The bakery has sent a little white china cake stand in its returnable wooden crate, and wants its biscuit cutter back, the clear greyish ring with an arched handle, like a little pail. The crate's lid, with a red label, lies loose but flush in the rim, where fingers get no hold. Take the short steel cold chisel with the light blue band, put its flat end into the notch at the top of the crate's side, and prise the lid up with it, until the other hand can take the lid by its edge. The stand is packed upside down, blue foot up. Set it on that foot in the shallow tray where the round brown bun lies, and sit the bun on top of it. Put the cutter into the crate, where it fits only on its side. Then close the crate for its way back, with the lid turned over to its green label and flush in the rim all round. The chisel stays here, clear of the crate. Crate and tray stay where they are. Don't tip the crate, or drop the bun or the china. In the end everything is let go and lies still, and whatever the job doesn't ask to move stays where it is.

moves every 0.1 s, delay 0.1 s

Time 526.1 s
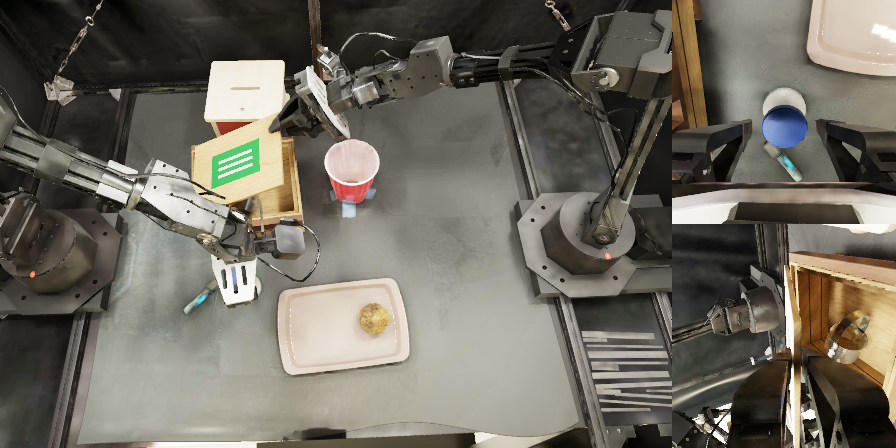C564 R467667367410541489541591500005 L454698310501600499477501597062

R501511501504498498495
R501511501505497498495
R501509501503498499495
R500509501
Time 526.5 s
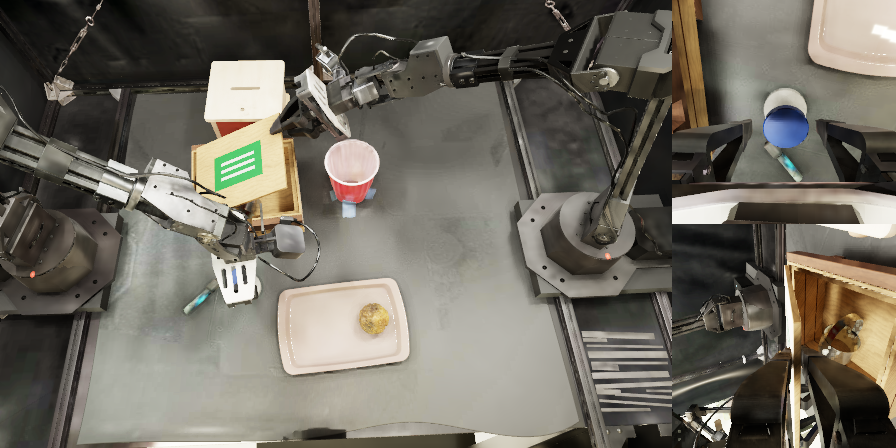C564 R468667367410542489542591506005 L454698310501600499477501597062

R500509501
R501510501
R501510501
R501508501
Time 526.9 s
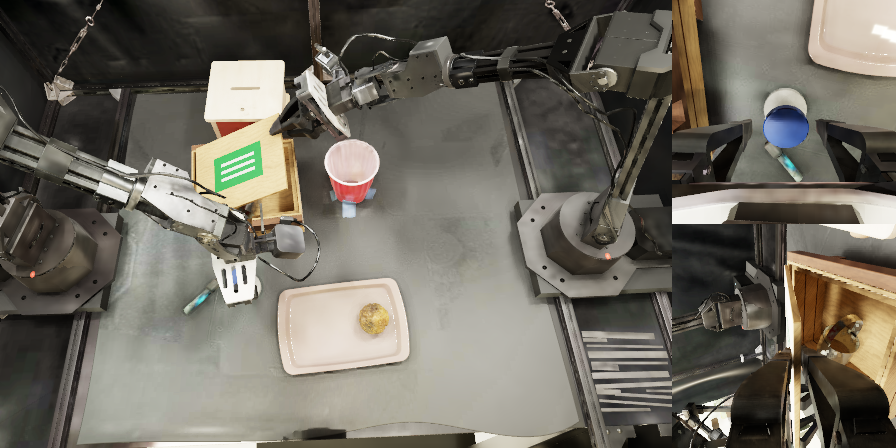C564 R467668367410542488541591507005 L454698310501600500477501597062

R501506501
R501503500
hold
hold
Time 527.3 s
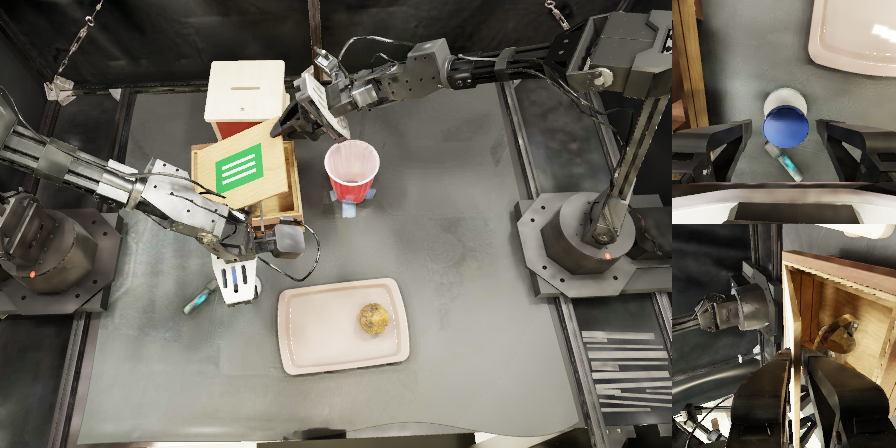C564 R467669367410543488542590507005 L454698310500600500477501597062

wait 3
R500503501499501499495 L500500500500500500466
R500505501 L500500500500500500466
R499505500 L500500500500500500479
R497503500 L501500500500500500486
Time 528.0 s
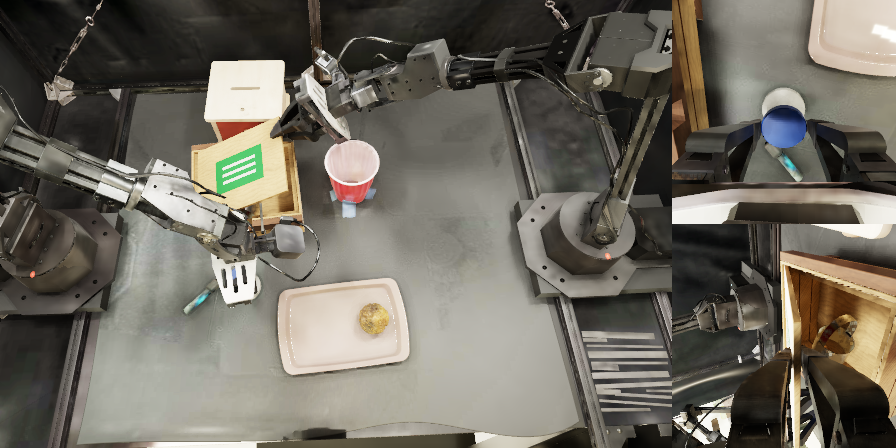C564 R467670367410543488542590506005 L454698310500600499477501597044

R496502499 L500500500500500500486
R495501500 L500500500500500500486
R496499501
R496499500
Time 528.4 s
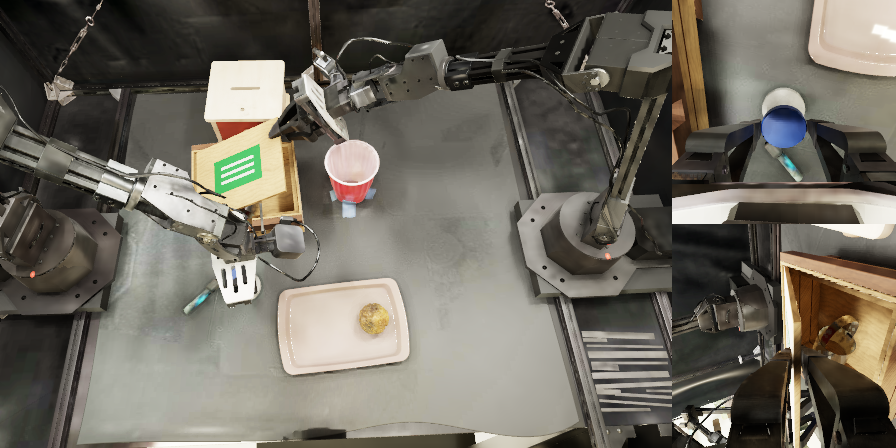C564 R467670367410543488542590506005 L454698310500600499477501597044

R497498500 L500489500
R497499500 L500477500
R498501500501500498514 L503469500499500494490
R498502499501500497506 L507466499498501488490
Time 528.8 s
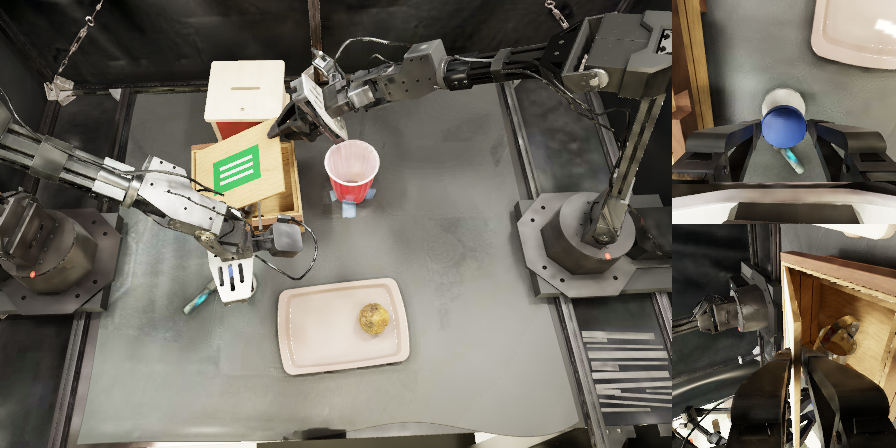C564 R466670367411544488543590506006 L453695311499600500477500597044

R500503499501500495508 L507468498496502483490
R500504498501499494500 L504472499496502480490
R499505497502499493509 L504474499496501478490
R499506498502499492507 L505475500496501477490
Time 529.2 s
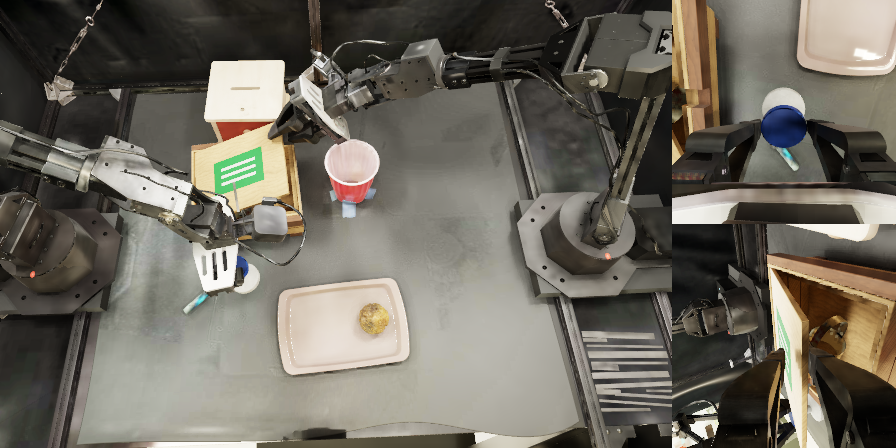C564 R467672367414550489549587506017 L454685310519598496480507598044

R499508498502499492509 L505476500496502477490
R499509498503499492506 L505476500496502477490
R499509498503499492509 L506476500497501477490
R498508499503500492507 L506477500497501478490
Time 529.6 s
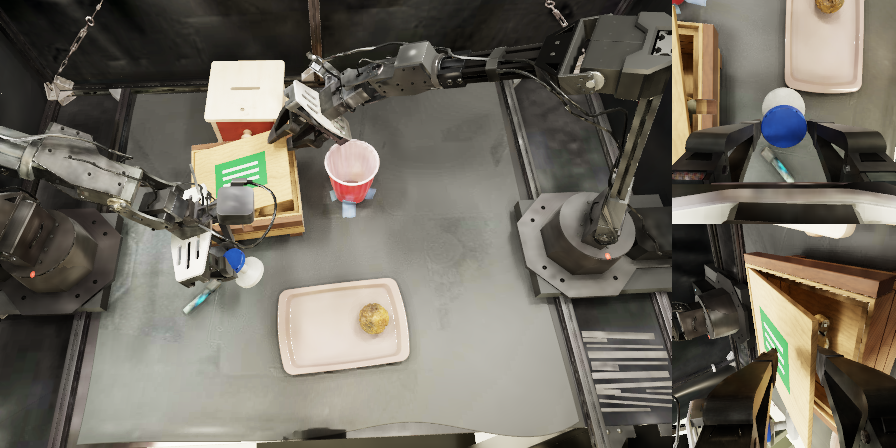C564 R468676367420559489558581507028 L456676310545589492486516598044

R498508499503500492500 L507477500498501478490
R498507500503499492500 L507477501498501478490
R499506501502499493500 L508477501498501477490
R499503502502500495500 L509477501498501477490
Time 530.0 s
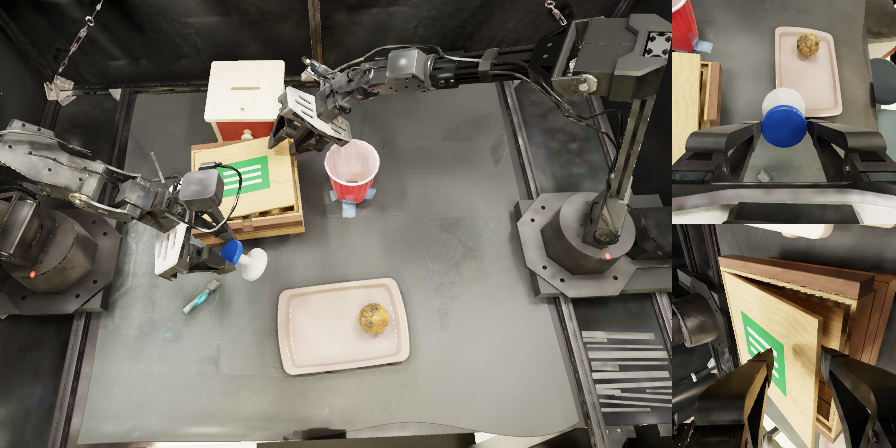C564 R469680367427567490567574508033 L457668311567574490492521598044

R499501502502500497500 L510476501499501477490
R498498501 L511476501499501478490
R500497501 L512476502499500478490
R501496501 L512477502499500478490
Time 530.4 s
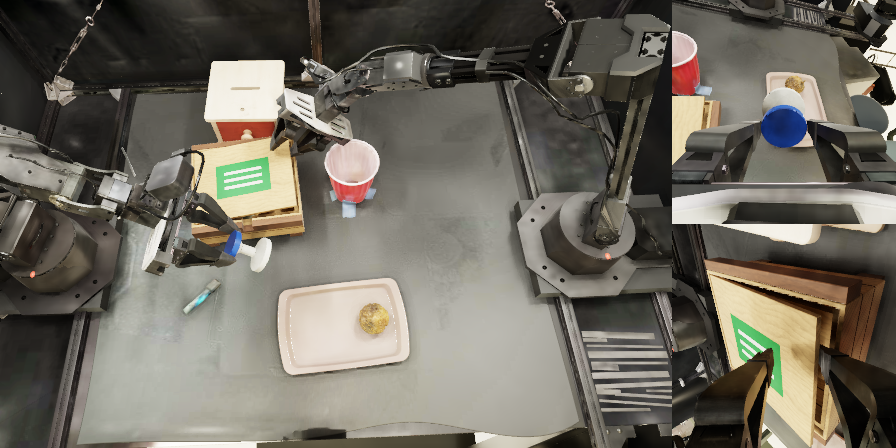C564 R469681368430571491570571510033 L460660311584553488500522598044

R502496501 L514477502500500477490
R504496500 L515477503501500477490
R506496501 L517477503501499478490
R507495502 L518479503501498479490
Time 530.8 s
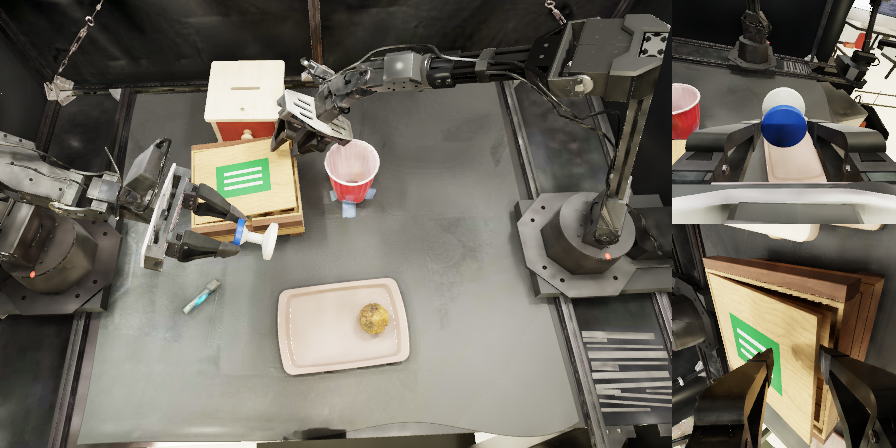C564 R470682367430571490570570510034 L464651311596527488506520598044

R507493503 L520481503502498479490
R507493503 L521482503503497478490
R507492503 L523484504503497478490
R508492503 L524485504503497478490
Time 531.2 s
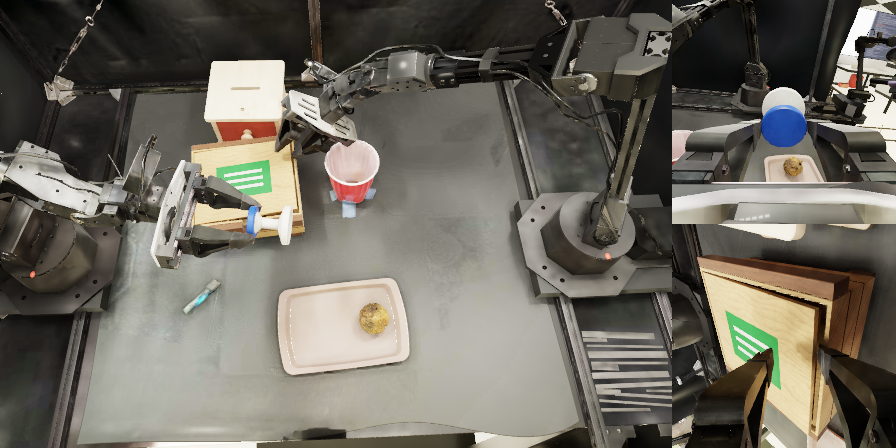C564 R472682367430571490570570510034 L471644313600502491508514599044

R508490502 L526486504503496479490
R509489503 L527483504503495478490
R507491502 L519487503502497485490
R507488501 L517489502502497486490
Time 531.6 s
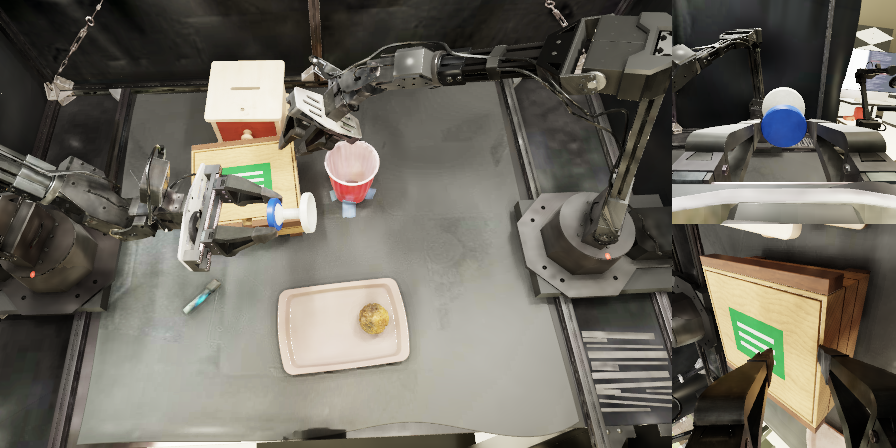C564 R474681368430571490570571510034 L478640314598479495507508599044

R507485501 L517491503502496486490
R507483501 L518491503502496486490
R505487501 L513493502501498490490
R504492502 L511493502501498491490
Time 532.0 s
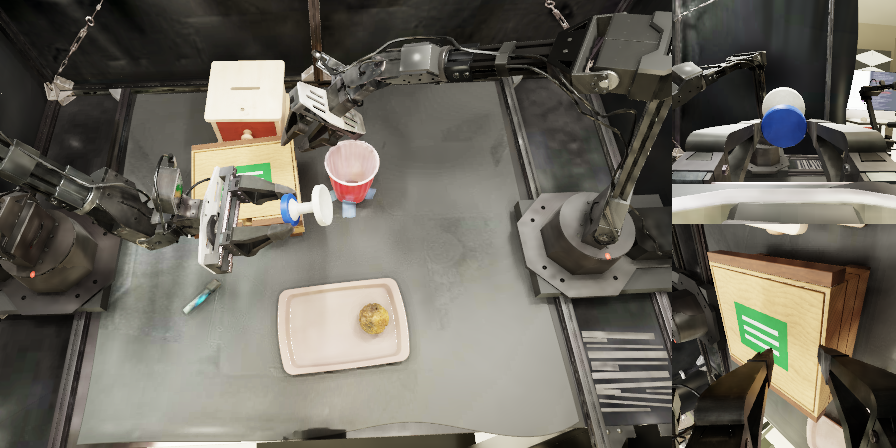C564 R475677367430571490570571511034 L483638315594466497504504600044

R503494501 L510495502501498491490
R503495502 L510495502501498491490
R503495502 L510494502501498491490
R502495502 L510494503501497491490
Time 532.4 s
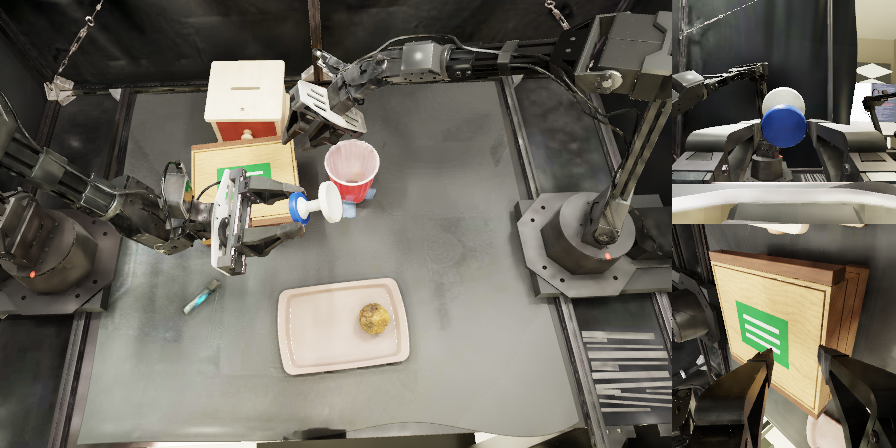C564 R475676367430571490570571511034 L486638315590457498503502600044

R502497501 L509494503500497491490
R501498501 L506495502500498494490
L503496501500499497490
L502496501
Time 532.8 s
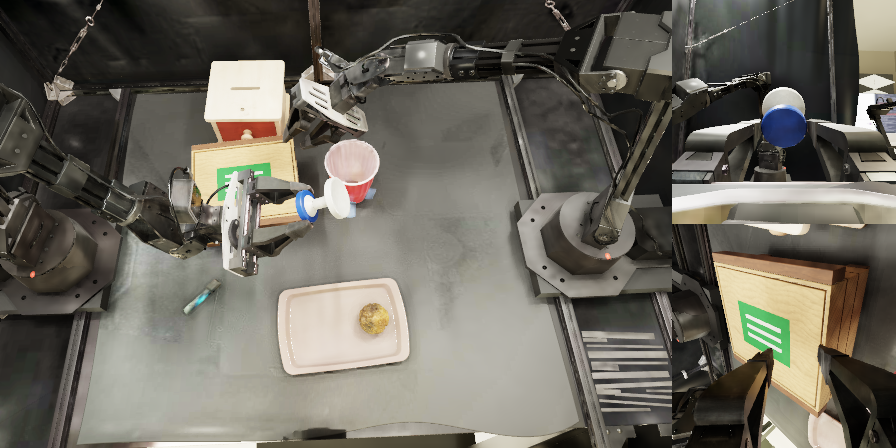C564 R476676368430570491570571510034 L488637315587451500501501600044

L502496501
L502496501
L502496501
L501497501
hold
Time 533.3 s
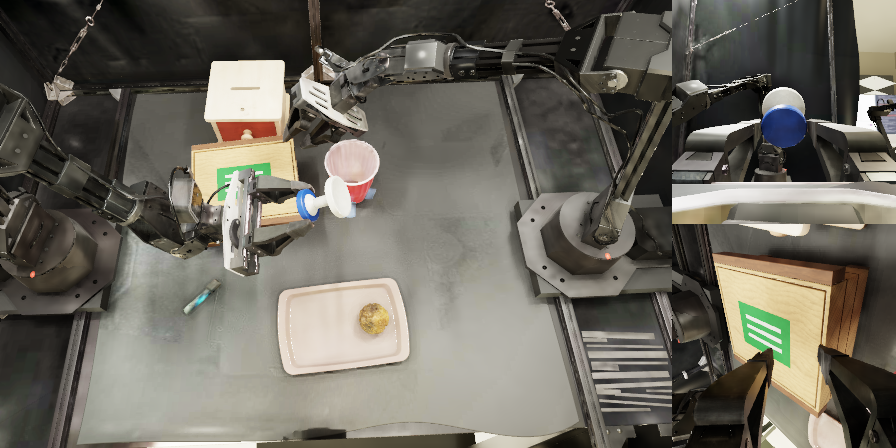C564 R476675368429570491570571510034 L488636316587450500501501600044

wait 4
R503486500501500500500
R507471500502499500500
R513462495508495501500
R517460493514493501500
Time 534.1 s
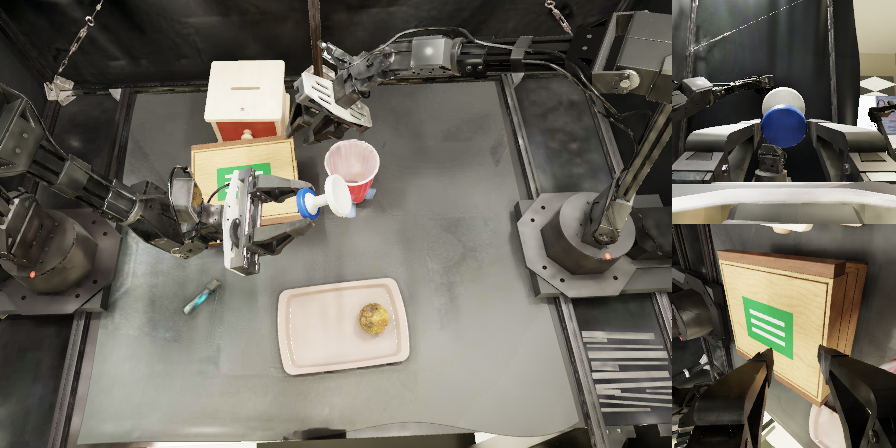C564 R478670367430571492570571512034 L489636316587450500500501600044

R522462487518491501505
R525469480519489500505
R525472474519488500506
R526474472519488500500
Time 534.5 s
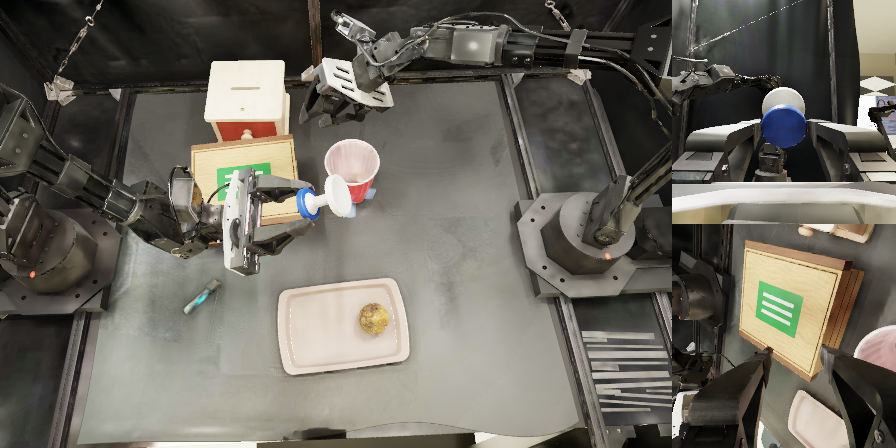C564 R486656364429570500566568533039 L489636316587450500500501600044

R525476471519487501505
R524477470519487502500
R522479469518487502500
R521482469518486502500
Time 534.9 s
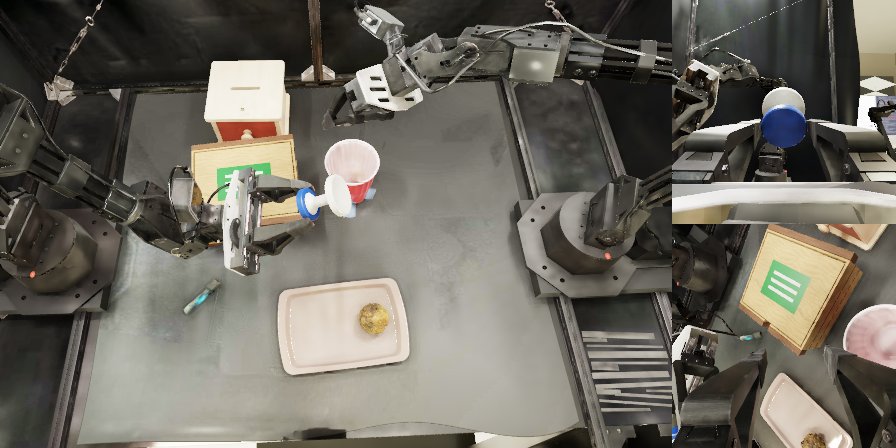C564 R496645355426567505557560556044 L489636316587450500500501600044

R519485468518486502505
R518486469518486502505
R515487468517486502505
R513489468517485502500
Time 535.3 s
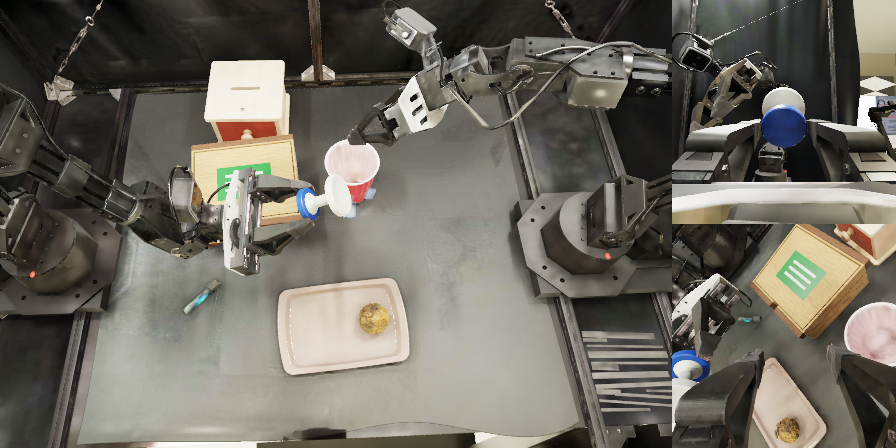C564 R504637345421561507543547577049 L489636316587450500500501600044

R510491468516485502500
R508492468516485503500
R505494468517485502511
R502495469517485502511
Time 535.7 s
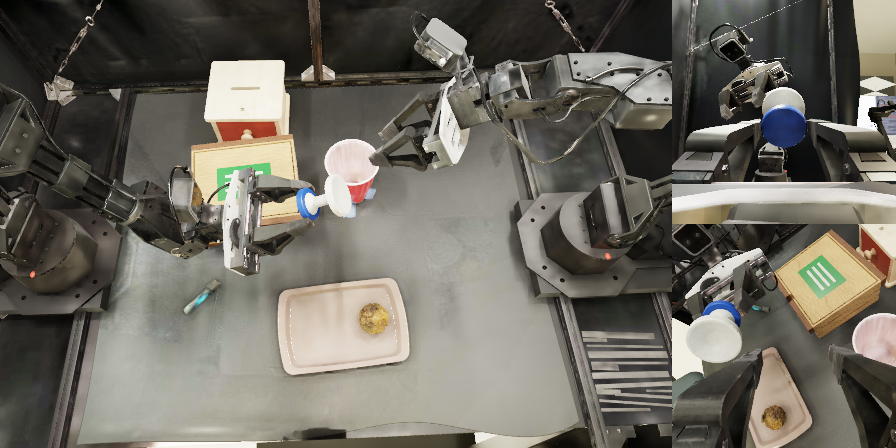C564 R509630334417555504527533591053 L489636316587450500500501600044

R499501479511490500506
R496502482510491500500
R494503483511491500500
R493503481511491500500
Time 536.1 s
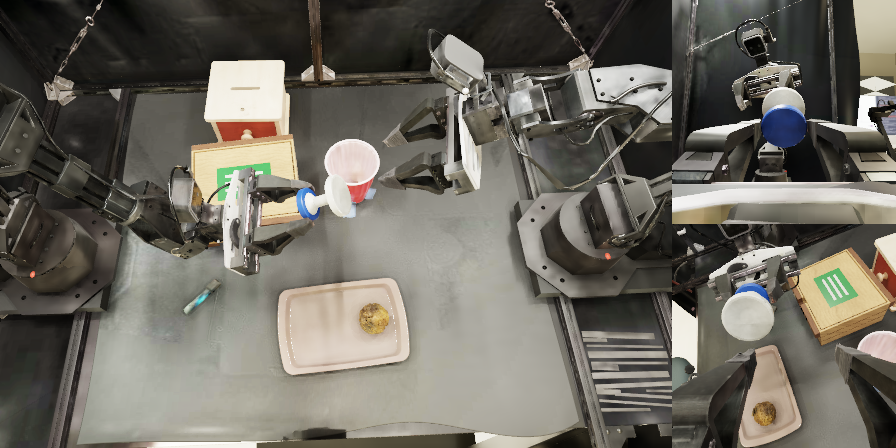C564 R510627327414551501514520597061 L489636316587450500500501600044

R494505485507493499500
R492506489506495498500
R491507490506495498500
R489507489507495498500
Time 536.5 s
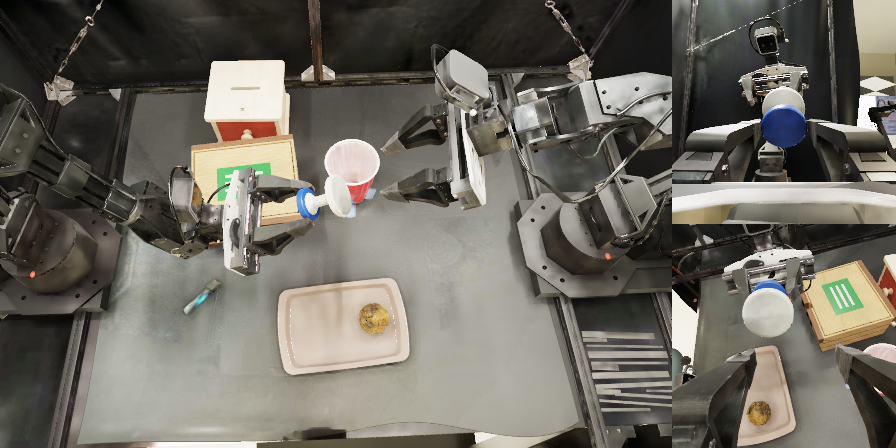C564 R510626323413550500506512599061 L489636316587450500500501600044

R489505489507495499500
R489503489507495499500
R488501489506495499500
R489501490505496499500
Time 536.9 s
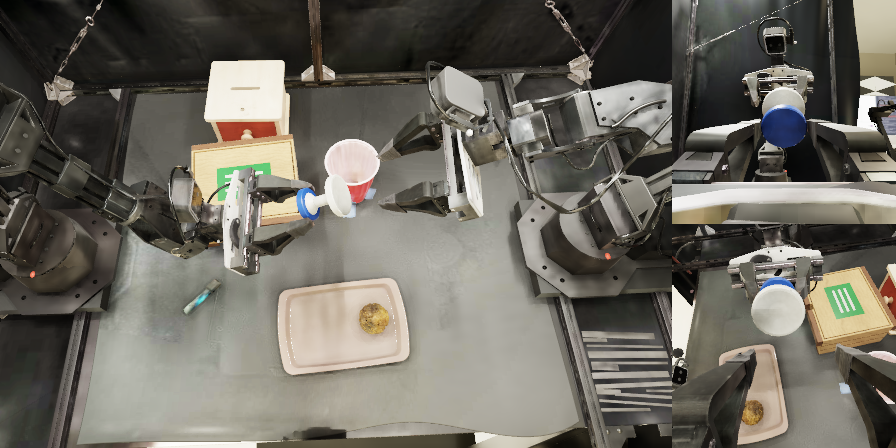C564 R509627320413550499501504600061 L489636316587450500500501600044

R491501493503498499500
R492502495
R493502496
R493503496
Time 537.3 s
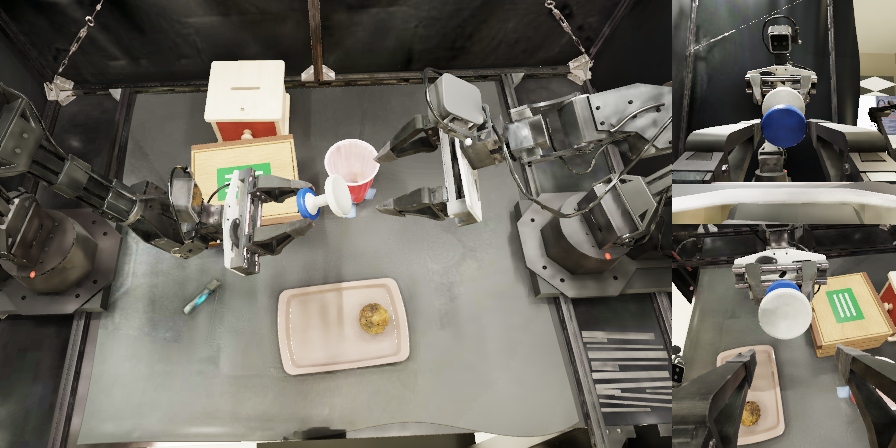C564 R508627319413550499499501600061 L489636316587450500500501600044

R493503496
R495502497
R497501499
R498500499
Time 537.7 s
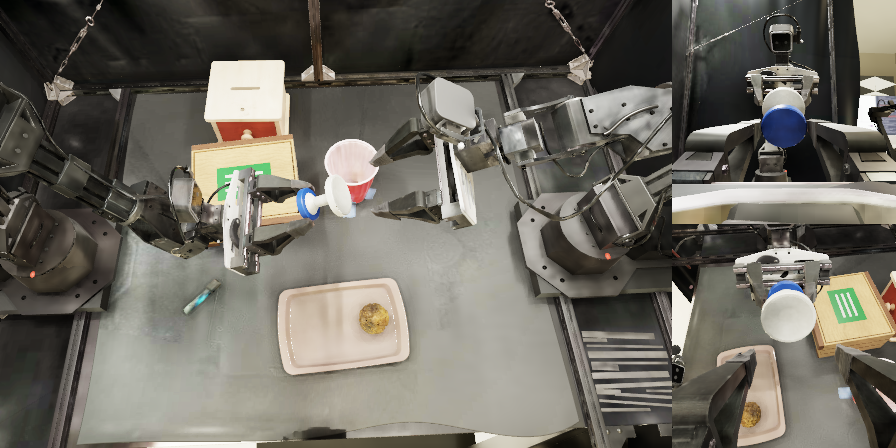C564 R506627318414551499499500600061 L489636316587450500500501600044

hold
hold
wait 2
R490503499
R483505499
